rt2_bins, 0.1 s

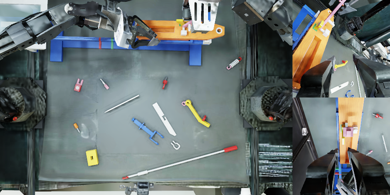R 239 -118 287, 3 11 -99, -100 3 -3, 15. L 182 -36 259, -14 -93 -33, -67 -15 73, 32. Camera 10 -13 839, 2 0 -100, 0 -100 0

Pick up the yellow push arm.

0 128 128 128 128 128 128 195 118 126 126 132 123 122 122
